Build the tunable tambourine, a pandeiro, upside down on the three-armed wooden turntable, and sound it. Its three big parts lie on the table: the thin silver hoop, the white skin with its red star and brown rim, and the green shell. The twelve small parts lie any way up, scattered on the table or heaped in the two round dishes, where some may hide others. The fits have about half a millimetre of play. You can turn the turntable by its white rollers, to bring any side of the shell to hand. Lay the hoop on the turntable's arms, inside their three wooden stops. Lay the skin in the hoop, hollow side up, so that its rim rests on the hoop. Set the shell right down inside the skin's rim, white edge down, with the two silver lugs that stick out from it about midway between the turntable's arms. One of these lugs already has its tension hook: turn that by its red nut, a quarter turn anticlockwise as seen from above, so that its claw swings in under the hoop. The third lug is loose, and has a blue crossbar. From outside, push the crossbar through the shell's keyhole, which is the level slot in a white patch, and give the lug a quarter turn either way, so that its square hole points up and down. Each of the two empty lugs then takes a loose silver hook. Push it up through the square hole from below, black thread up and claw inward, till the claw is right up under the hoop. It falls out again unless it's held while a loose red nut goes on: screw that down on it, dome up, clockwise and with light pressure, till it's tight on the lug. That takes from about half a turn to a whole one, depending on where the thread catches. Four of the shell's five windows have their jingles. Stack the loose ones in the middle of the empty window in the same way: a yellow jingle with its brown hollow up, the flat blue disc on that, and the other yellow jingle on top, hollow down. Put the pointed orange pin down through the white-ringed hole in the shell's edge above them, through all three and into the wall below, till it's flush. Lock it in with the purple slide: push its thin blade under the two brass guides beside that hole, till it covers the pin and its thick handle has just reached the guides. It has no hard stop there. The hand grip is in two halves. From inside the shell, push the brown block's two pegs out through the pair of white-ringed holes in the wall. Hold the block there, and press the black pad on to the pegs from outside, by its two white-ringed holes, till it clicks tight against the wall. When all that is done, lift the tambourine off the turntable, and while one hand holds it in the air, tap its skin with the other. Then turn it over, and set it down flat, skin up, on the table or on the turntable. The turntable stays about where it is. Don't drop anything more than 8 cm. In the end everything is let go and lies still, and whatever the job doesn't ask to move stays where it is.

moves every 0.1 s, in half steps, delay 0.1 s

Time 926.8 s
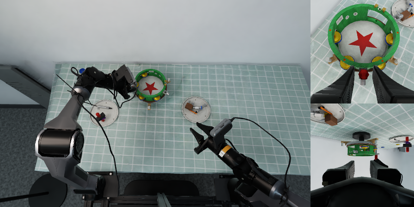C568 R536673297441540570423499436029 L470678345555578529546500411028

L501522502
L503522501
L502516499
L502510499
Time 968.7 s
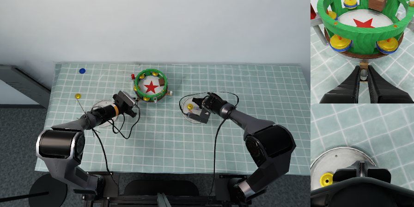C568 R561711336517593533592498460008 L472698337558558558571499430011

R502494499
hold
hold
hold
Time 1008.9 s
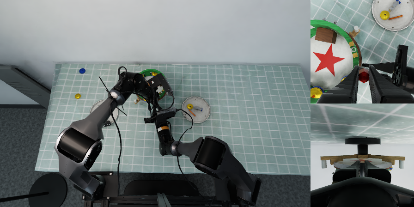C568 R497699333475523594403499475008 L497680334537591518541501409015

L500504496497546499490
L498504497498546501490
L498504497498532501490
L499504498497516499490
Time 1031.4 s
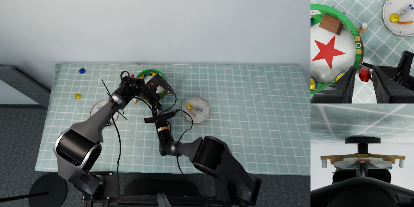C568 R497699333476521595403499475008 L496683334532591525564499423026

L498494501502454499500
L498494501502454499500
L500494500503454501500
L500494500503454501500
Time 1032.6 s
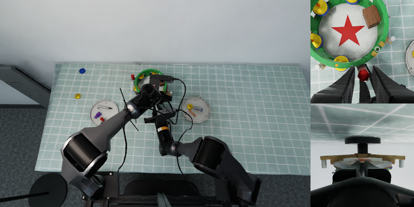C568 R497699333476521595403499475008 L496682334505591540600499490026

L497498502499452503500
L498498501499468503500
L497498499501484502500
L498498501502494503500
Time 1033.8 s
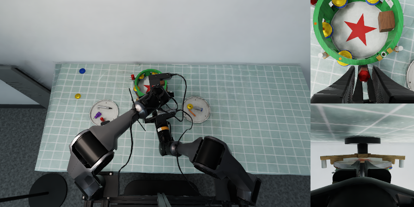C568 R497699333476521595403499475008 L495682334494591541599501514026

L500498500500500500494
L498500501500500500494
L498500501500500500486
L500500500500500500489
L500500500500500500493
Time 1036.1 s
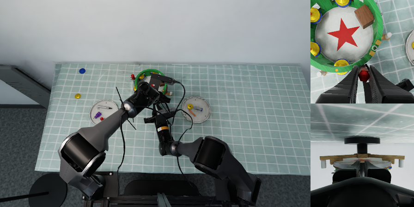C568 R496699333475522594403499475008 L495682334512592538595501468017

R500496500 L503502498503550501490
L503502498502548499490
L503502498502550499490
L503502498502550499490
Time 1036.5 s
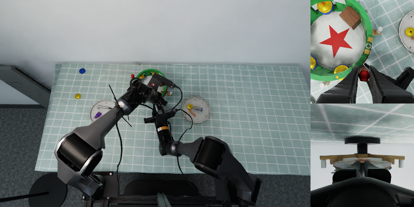C568 R496699333475522594403500475008 L496682334521592534583501445017

L503502498503550501490
L503502498501550502490
L503502496501550502490
L503502496500552500490
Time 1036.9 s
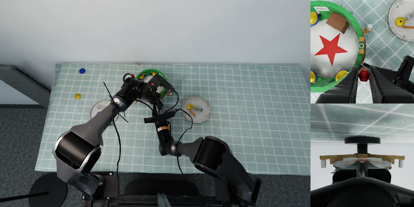C568 R496699333475522594403500475008 L496682334530591528567501426017

R500500500 L500500500500500500490
L500500500500500500490
hold
hold
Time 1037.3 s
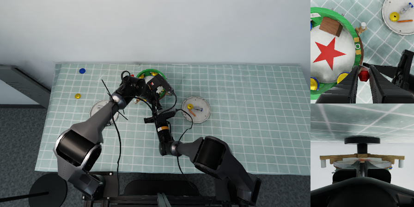C568 R496699333475522594403499475008 L496682333532592525559502419017

hold
L500502500499510498490
L500502500499524498490
L500502500499536498490
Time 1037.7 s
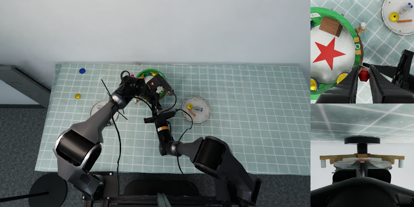C568 R496699333475522594403499475008 L496682333533591524558501418017

L500500500500500500490
L500500500500500500490
hold
hold
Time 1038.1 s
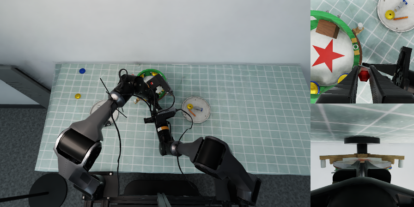C568 R496699333475522594403499475008 L496682333534591521552500415017

L500500500500498500514
L500500500500498500510
L500500500500498500507
hold
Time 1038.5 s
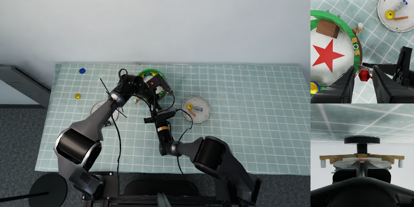C568 R496699333475522594403499475008 L496682333534591521552500415027

hold
hold
L502502499500486500500
L503502501502472499500
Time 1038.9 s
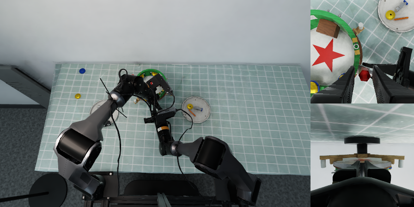C568 R496699333475522594403499475008 L496682334534592522554500416027

L501500502502460499500
L504494500502456499500
L504490500502456499500
L503490501501454497500
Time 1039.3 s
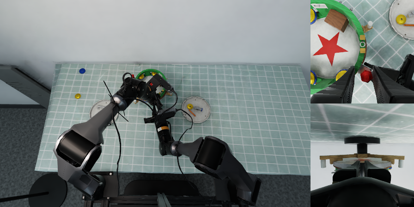C568 R496699333475522594403499475008 L495684334528592528571500429027

L503492501503454496500
L503492501503454496500
L502492499503456498500
L503492501502456499500
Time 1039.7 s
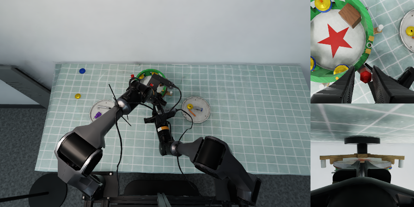C568 R496699333475522594403499475008 L495684334520592534587500450027

L502492499502454499500
L500492500502454499500
L500492500500454500500
L501496502500454500500
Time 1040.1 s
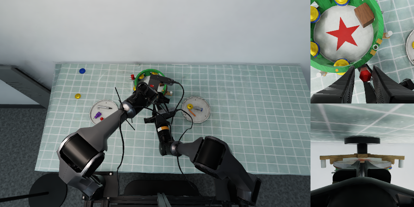C568 R496699333475522594403499475008 L495683334511591539597500474027

L501498502500454500500
L500498500500454500500
L500498500498454501500
L500496500498454501500
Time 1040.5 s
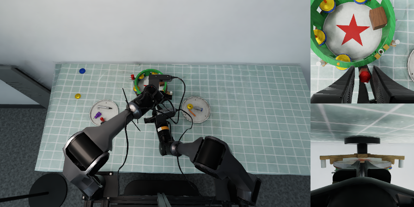C568 R496699333475522594403499475008 L495683334501591541600499500027

L499498498499454503500
L497498499499454503500
L497498499499468503500
L499498498499484503500
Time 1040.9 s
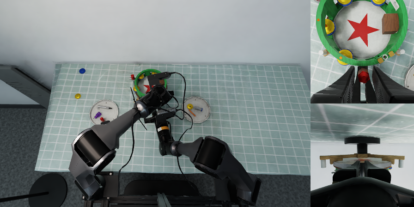C568 R496699333475522594403499475008 L495683334490591539597499525027

hold
hold
hold
hold
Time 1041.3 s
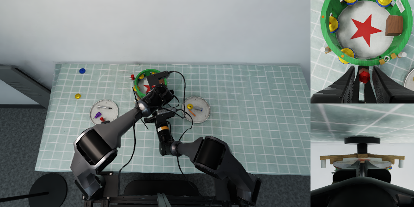C568 R496699333475522594403499475008 L495683334489591539596499529027

hold
hold
hold
hold
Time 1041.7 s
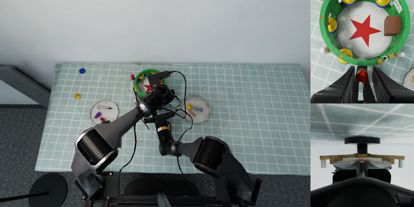C568 R496699333475522594403499475008 L495682334488591539596500529027

hold
L497500499502500499493
L495500498500500500493
L495502498500498500486
L494502497500498500489
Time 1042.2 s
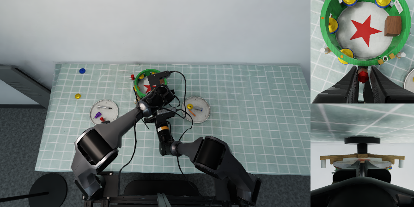C568 R496699333475522594403499475008 L495682334488591539596500529018

L496502497500500500494
L496502497500500500494
L496502497499500498494
L496502497500500500504
L496502497
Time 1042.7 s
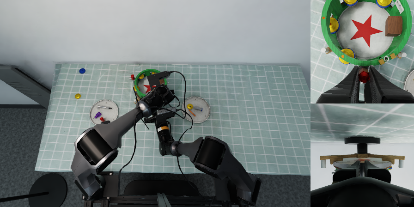C568 R496699333475522594403499475008 L495682334487591539596500530016

L496502497
hold
hold
hold
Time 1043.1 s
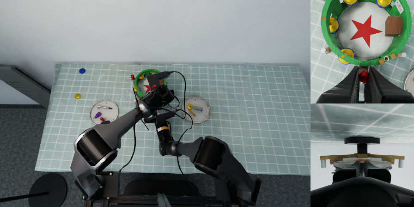C568 R496699333475522594403499475008 L495682334488591540596500529016

L497502499498514501500
L500502500500530500500
L502502499498542501500
L500500500500500500500
L500500500500500500500
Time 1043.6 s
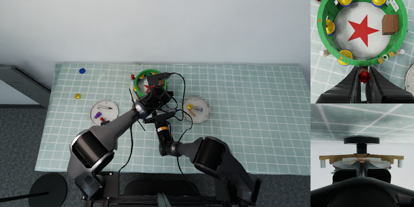C568 R496699333475522594403499474008 L494682334493591541598499520016

hold
hold
hold
R501500502499500498516 L498500501500500500514
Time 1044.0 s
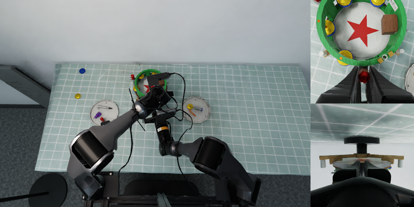C568 R496699333475522594403499474008 L494682334493591541598499520016

R501500502499500498516 L500500500500500500511
R500500500499500498513 L501498502500500500507
L502496503
L504496503
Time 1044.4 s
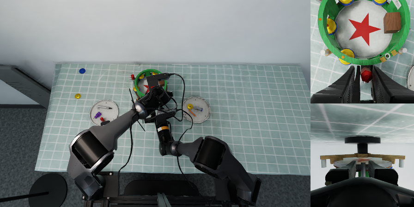C568 R497699334475522594403499475023 L494683333492591540598500521027

L505496504
L505496504
L504496503
hold
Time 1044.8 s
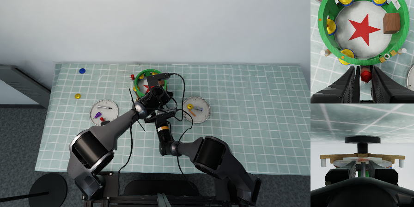C568 R497699334475522594403500475023 L494683334492591540598499521027

hold
hold
hold
hold
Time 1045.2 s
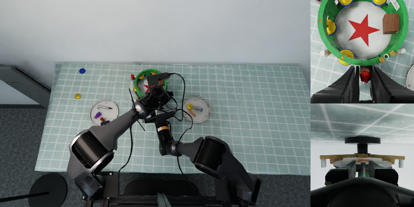C568 R496699333475522594403500475023 L494682334492591541598499521027

hold
R505500477 L499474498500500500509
R510502451 L498450497500500500509
R515504448491494500500 L478440478500508500496
R518504458485490502500 L461440458500518500495
R518504474482490501500 L455452452500520500500
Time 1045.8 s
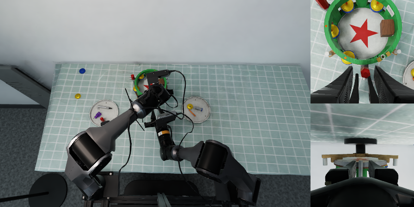C568 R497699328474525593404500473023 L493676333493591542598499519031

R519508480473486501519 L450476459498530501500
R523510483465480499519 L448492467500538500500
R532510484461480499511 L449506478500546500500
R539510488458480498500 L453512485502550499500
